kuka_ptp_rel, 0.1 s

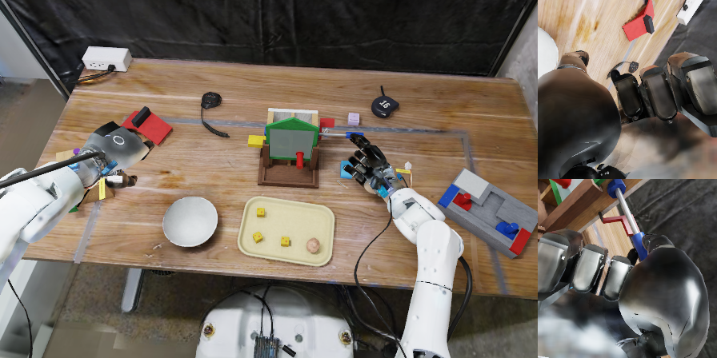R joints -56 4 16 -104 46 -48 -15, 634 -173 136, 80 52 29, -34 0 94, 13, tips 7 -146 239, 6 -168 240, 13 -139 144, 30 -147 140, 45 -146 122. L joints 81 45 -31 -140 51 -22 -52, 453 317 239, 29 21 -93, 95 -19 26, 35, tips -41 136 239, -41 180 239, -17 145 149, 0 151 138, 18 158 128. Camera 38 19 900, 52 2 -86, 4 -100 0

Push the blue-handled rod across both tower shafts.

R: PTP_REL {A1 0.03, A2 0.23, A3 -0.31, A4 0.10, A5 -0.18, A6 0.19, A7 -0.12}
R: GRIP(0.0)
L: GRIP(37.7)
